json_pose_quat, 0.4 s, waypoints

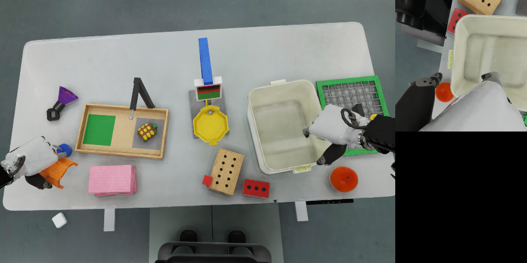R 341 -262 132, -18 9 -98, 95 28 -15, 60, tips 42 85 228, 50 164 224, 11 109 168, -6 123 161, -22 138 155. L 310 454 30, -1 13 -99, 95 -29 -5, 78, tips -59 70 231, -66 171 222, -16 105 170, 1 120 164, 17 134 159. Camera 160 -10 869, 29 5 -96, 1 -100 -5
{"right": {"position": [0.341, -0.262, 0.132], "rotation": [0.101, -0.599, -0.794, 0.020], "gripper": 0.060, "thumb": [0.042, 0.085, 0.228], "index": [0.050, 0.164, 0.224], "middle": [0.011, 0.109, 0.168], "ring": [-0.006, 0.123, 0.161], "little": [-0.022, 0.138, 0.155]}, "left": {"position": [0.310, 0.454, 0.030], "rotation": [0.055, -0.804, -0.591, -0.032], "gripper": 0.078, "thumb": [-0.059, 0.070, 0.231], "index": [-0.066, 0.171, 0.222], "middle": [-0.016, 0.105, 0.170], "ring": [0.001, 0.120, 0.164], "little": [0.017, 0.134, 0.159]}}

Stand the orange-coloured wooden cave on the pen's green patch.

{"right": {"thumb": [0.042, 0.084, 0.228]}, "left": {"position": [0.412, 0.394, 0.037], "rotation": [0.051, -0.733, -0.678, -0.028], "gripper": 0.061, "index": [-0.067, 0.171, 0.222]}}
